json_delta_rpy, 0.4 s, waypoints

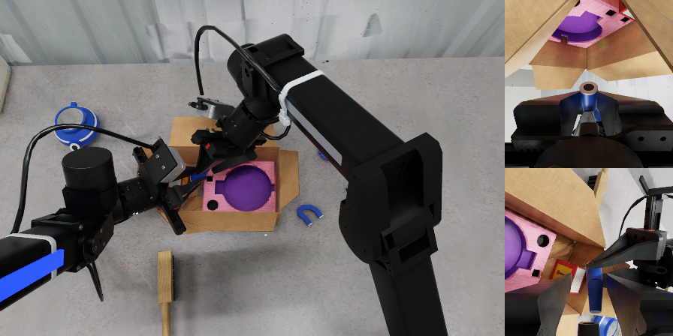R 385 17 165, -31 63 -71, -25 67 70, 39. L 378 40 155, 37 -83 -42, 91 41 -1, 20. Camera 139 -20 740, 38 -6 -92, -12 -99 1

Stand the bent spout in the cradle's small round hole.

{"right": {"position": {"x": 2.3, "y": 1.9, "z": 5.1}, "rotation": {"roll": 0.4, "pitch": -1.2, "yaw": -0.1}, "grip": 0.00}, "left": {"position": {"x": -0.4, "y": -0.1, "z": -0.9}, "rotation": {"roll": 0.0, "pitch": 0.1, "yaw": 0.0}, "grip": 0.00}}
